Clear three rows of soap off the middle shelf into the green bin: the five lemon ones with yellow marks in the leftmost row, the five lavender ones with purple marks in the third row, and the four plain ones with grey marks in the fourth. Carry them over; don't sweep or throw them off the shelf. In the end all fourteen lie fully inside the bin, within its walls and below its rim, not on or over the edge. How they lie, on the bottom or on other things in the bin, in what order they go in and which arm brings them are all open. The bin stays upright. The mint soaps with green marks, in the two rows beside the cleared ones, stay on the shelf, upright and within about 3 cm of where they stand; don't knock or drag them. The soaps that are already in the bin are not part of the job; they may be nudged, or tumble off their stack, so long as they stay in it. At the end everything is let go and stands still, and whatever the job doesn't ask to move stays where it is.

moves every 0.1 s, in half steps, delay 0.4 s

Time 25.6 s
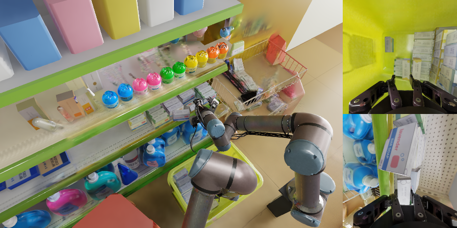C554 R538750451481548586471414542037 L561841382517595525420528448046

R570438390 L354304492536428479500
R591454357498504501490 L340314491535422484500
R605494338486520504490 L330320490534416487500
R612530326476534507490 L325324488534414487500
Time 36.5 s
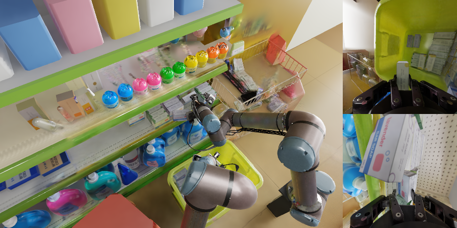C554 R534750457481547586471414541047 L566817389530586542431550447035

R479484531 L503682494471504542490
R482498529 L501624495482502529490
R490514515 L500572496490502515490
R498526501 L501538497495500507490
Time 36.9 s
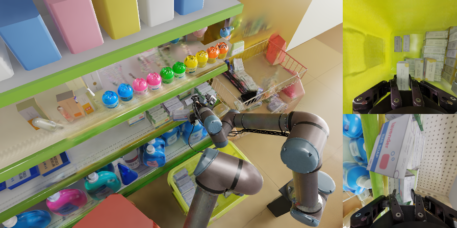C554 R535749456482548586471414542047 L574845389513597522418523448035

R503528494500500500460 L501518497498500504514
R507528489500500500460 L501510497499500503512
R507522492500500500460 L502490499502500496512
R503514494 L502472499505500493512
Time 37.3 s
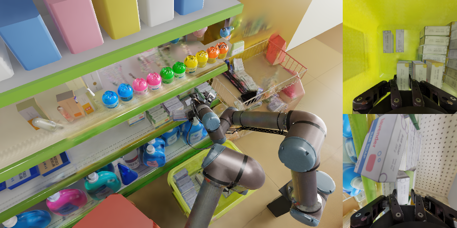C554 R533748459481548586471414542047 L574863389499599512415506447035

R505494493500500500462 L501424502513500479511
R506478490500500500465 L501380502520500467500
R524454461500500500466 L494332501530498457500
R541432435500500500466 L487298501537494448500
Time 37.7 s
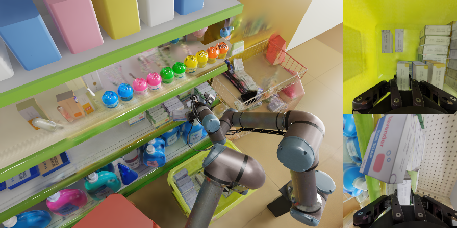C554 R533750458482548586471414542037 L574864389498599512415505447042

R567436392 L468278497542486448500
R589450358 L451268496543480450500
R606476337494508501490 L424270493544468456500
R617498323489514502490 L403274489542460462500
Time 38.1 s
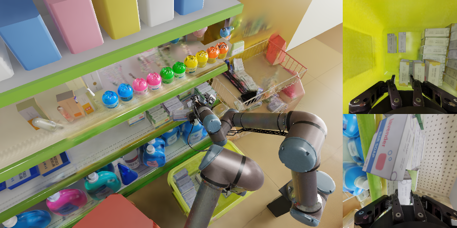C554 R535749456482548586471414542035 L574853389509598519417518448047

R622534328477532504490 L376288486539448468500
R623562336464548505490 L358298483538440473500
R617586356455560505490 L338312480535432480500
R610600371448570507490 L326324479532426484500
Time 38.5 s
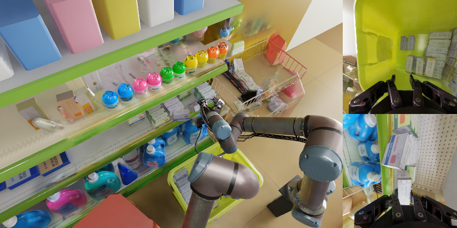C554 R544742441482548586471414543035 L569826389526589537427543447047

R606606383446574506490 L316332477530422487500
R602610388444578507490 L312336475528420488500
R599610392443578505490 L309338474528418488500
R597610393443580505490 L308340472528418488500
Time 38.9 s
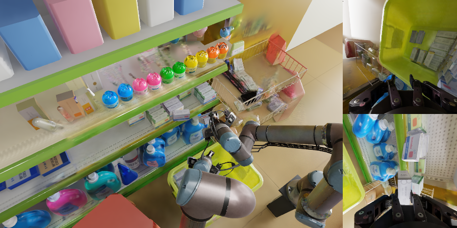C554 R558749421495560580481421558035 L553802388525579556447559440047

R597610393441580506490 L307340471528418488500
R596610394441580506490 L307340471530418487500
R589604398446576506490 L307340471531420489500
R583598403448572507490 L307340471531420489500
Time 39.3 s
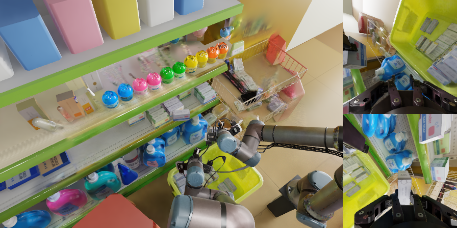C554 R571763408516577562505437578035 L531783386507571570471569433047

R566580422458558503490 L307346490531424489500
R550562439467546503490 L302352506530426487500
R532538460478530501490 L309376549524440490500
R519522477487518501490 L313398585521450492500
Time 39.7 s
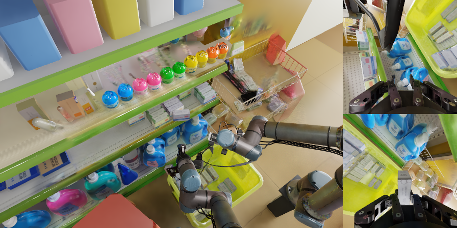C554 R582776395529590534533458584035 L508764383485563576497577436047

R509512488494510501490 L336432616513468495500
R504506495497506502490 L356458634510480497500
R501502497 L389476620506490499500
R502500499 L417488599503494498500
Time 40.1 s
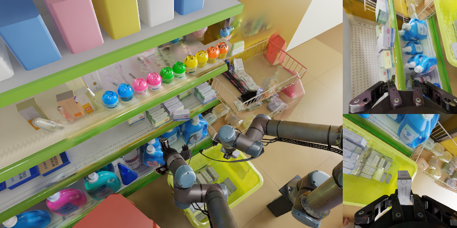C554 R589784387533594513551471581035 L485747385464555576519584448047

L446494566
L468496537
L483496519
L492496507
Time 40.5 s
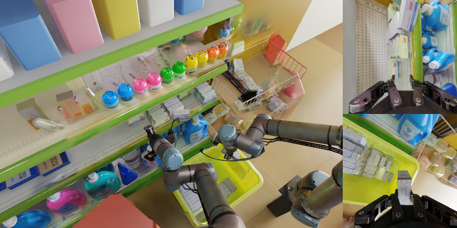C554 R590785386533594510553473580035 L467741399457552574525585455047

L497496502
L497496499
L499498498
L499498498
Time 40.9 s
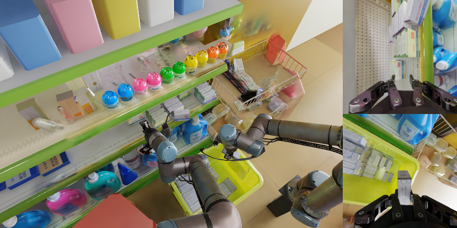C554 R590785386532594510554473580034 L462740406456552573526585455047

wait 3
R497514488497504499490 L475514540
R495526475496508500490 L450528585
R489562442490522506490 L432544614
R484596412483534510490 L423554630
R480634387478544513490 L437558606
R478662370474550515490 L451556579
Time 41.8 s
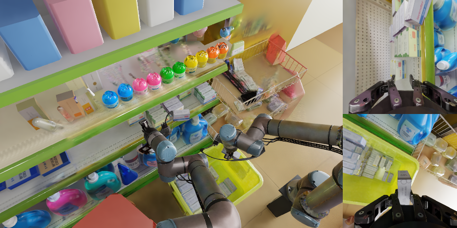C554 R590786386532594510554473580034 L461740407456552574527586455047

R478684367474552515490 L473546546
R479698369474550515490 L488534519
R481712384477544511490 L506518490
R485722398480538509490 L519504468
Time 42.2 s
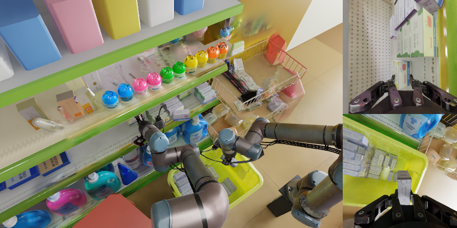C554 R588796377530596500564480574034 L453746421456552574526586456047

R489730425485530506490 L532506447
R494736446490522506490 L540510433
R499740466493514504490 L538510441
R501744478497508502490 L530506452
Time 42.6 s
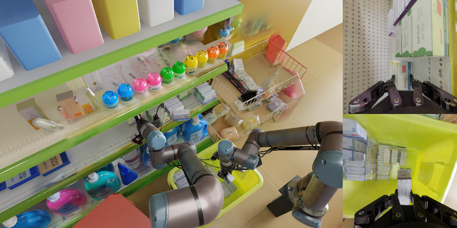C554 R585819362522596485579492561034 L451749424456551574526586456047

R504742486 L516494479
R502740492 L501480502
R503682494 L489474520
R504624495 L482476533
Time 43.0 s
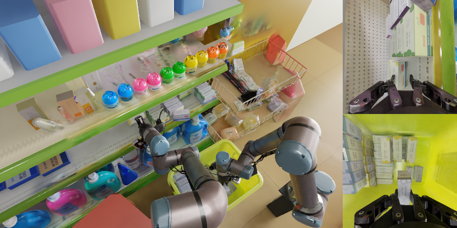C554 R583848355518596478585496553034 L455749417456551574526586456047

R502572496 L480486533
R501536497 L482502529
R501514497500500500514 L492518514
R500498500500500500512 L501530502
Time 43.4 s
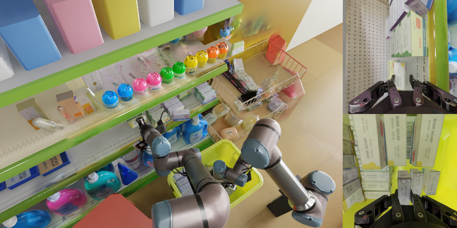C554 R584875354517596477585497552034 L456748416456552574526586456047

R500474500500500500512 L506532494498500501460
R502456499499500498512 L507530489498500501460
R502412499499500498512 L507524492498500501460
R498370501 L504516495
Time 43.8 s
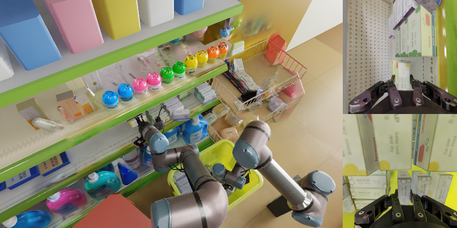C554 R584883354517596478586497552035 L454747419456552574526586456047

R498324501 L507496492498500501464
R501290502 L509482488498500501464
R498268508504494500500 L529460458498500501465
R497256515506488499500 L547436429
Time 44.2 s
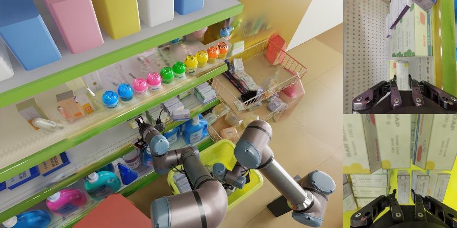C554 R584879354517596477586497552046 L454750418456551574526586456036

R494252529515480498500 L573442386
R489252541519472496500 L593456354
R483256558528462496500 L610474330499500498490
R475260572535454493500 L620486317
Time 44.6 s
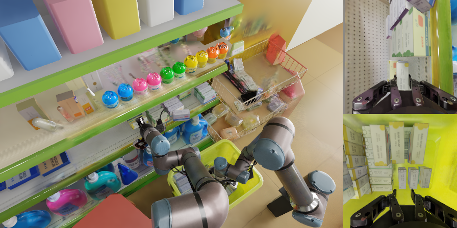C554 R583858355518596478585496552046 L455748416456552573526586455035

R467266591542442492500 L634512321493502488490
R461274604548434491500 L646534330487504482490
R456286616554428489500 L658568353477508469490
R453298622557424490500 L667594373472510460490
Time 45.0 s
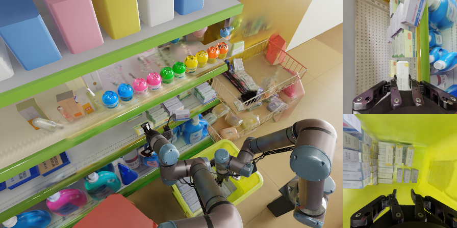C554 R581830360521597487579491561046 L466741401456552573526586455035

R450310626558422489500 L673616392466514453490
R450320629560420488500 L678628404463516448490
R448324630560420488500 L682634411461516444490
R446328631562420487500 L681636414458516443490
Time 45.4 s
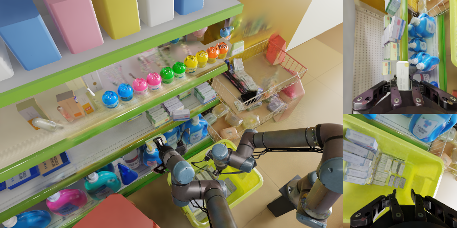C554 R575805372524596512561476576046 L483744380461558572531581451035

R446328631562420487500 L684636414458516443490
R448328630562420487500 L682636415458516443490
R448328630562420487500 L684634414458516443490
R450330629562422487500 L684634414458516443490
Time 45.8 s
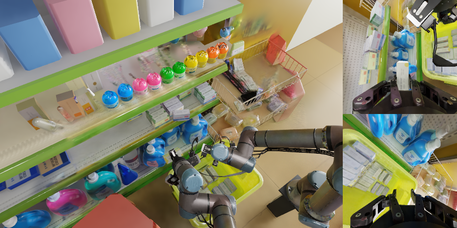C554 R568785388519589542532454583046 L504759369480574564543566438035

R442336643560424488500 L674628418459516445490
R433344652557428487500 L665622423463514448490
R422368668550440490500 L634598436469512458490
R410386679542450492500 L605576450476510467490
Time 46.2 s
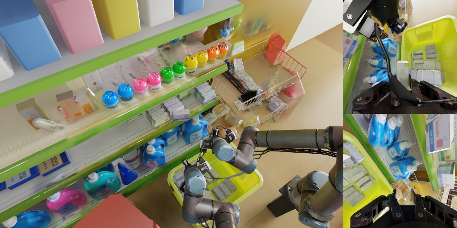C554 R559766405503574567502433574046 L526775359503586551551543425035

R407416679529466495500 L569550467483506480490
R407442674519478496500 L541530479490504487490
R424462641510488497500 L522518490494502494490
R441474610505494497500 L510510494
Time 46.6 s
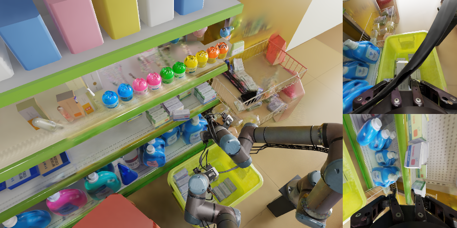C554 R550749423483557580479418554046 L546789350525590537553519417035

R465480571 L505506497
R485482541 L503504498
R496484521
R504484507
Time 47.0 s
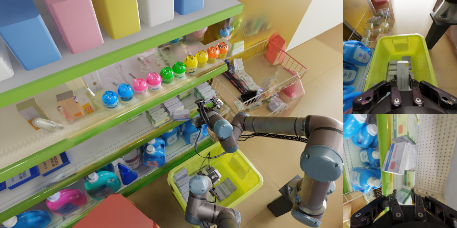C554 R538743444475550583472414543046 L552794347532589532552511416035

R507484500
R508484498
R508484498
R507484496
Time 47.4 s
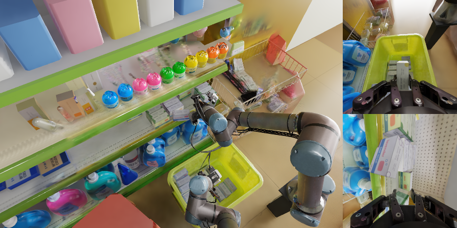C554 R533742451474549583471414542046 L553794347532590531552510415035

R505490497
R503498498
hold
R500504500
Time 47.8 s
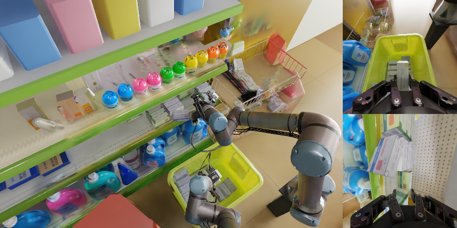C554 R534741451474549583471414542046 L553794346532590531552510415035

R498504501
R498504501
hold
R498504501
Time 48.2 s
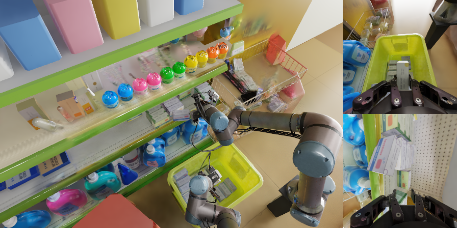C554 R535740451474549583471414542046 L553794347532590531552510415035

hold
hold
hold
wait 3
R471512542 L507514496498500497490
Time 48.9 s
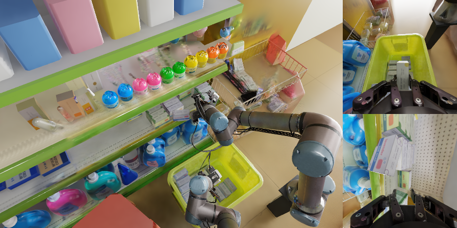C554 R534741451475549583471414542046 L553794346532590531552511415035

R444528583 L513528495495502496490
R425544610 L531572486491502492490
R415554625 L546612480484504488490
R432556602 L558656476477504492490
R450556577 L564688470470506496490
R472544544 L556712472465504511490
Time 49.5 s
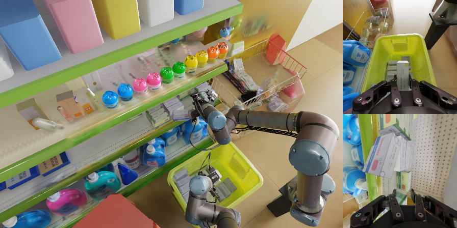C554 R531741455474549583471414542046 L554795346533589530552510415035

R488532519 L547728473460502523490
R508516491 L530736480459500540490
R521504469 L517740486457500553490
R535506449 L507738489460500555490
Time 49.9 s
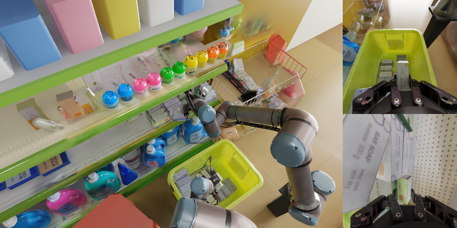C554 R523748468475549583471414542046 L560812344536591522551500414035

R545510434 L499734491464500553490
R540508442 L499676494474500538490
R532506451 L497620495483500526490
R516494477 L498568497490500515490
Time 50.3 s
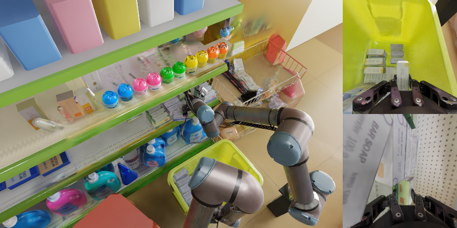C554 R523749468474549584472414542047 L564840342523597505551493414035

R501480497 L498536497495500507490
R487474517 L499516498498500504514
R478474529 L499508498499502503512
R479484531 L501486497502502496512
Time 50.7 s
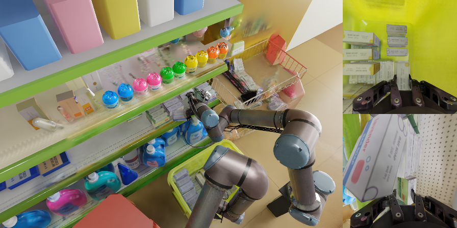C554 R527750461475549583471414542047 L564862341506600493553491415035

R484500528 L502468499507500492512
R494516513 L503418501515500478511
R503526501 L502372503524500465500
R507530492500498500460 L495324507530500457500
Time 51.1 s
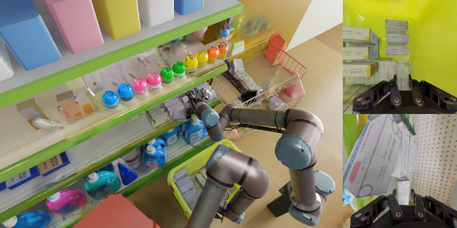C554 R526747462474549583471414542047 L564865341503600492553491415035

R509528488500498500460 L487290510537500453500
R507522492500498500460 L466270517541500460500
R504514495 L449262523545500467500
R507494492500500500462 L424266532547498482500
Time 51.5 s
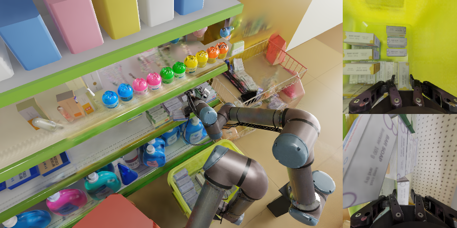C554 R525748464474549583471414542047 L564858341510599497552492415047

R509478488500500500465 L403272540545496495500
R531456454500500500465 L378286548546494512500
R550434423500500500465 L359298556545490525500
R578440379 L342310562544488539500
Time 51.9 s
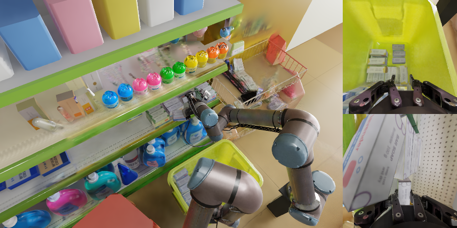C554 R526750463474549583471414541035 L561832344527595512551497414047

R598454346 L331318568541486548500
R613472321497500499490 L323322570542486552500
R623486309496500498490 L320324572541484555500
R627518304488500491490 L318326573542484557500
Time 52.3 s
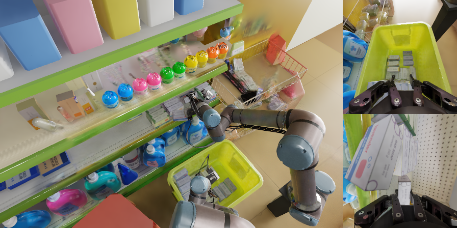C554 R529746459474549583471414542035 L548806350524592531553514416047

R628544306478500485490 L316326574542484557500
R624582315465502476490 L316326574543484558500
R622610323454502469490 L315326572543484558500
R617632331447502464490 L316328577544484556500
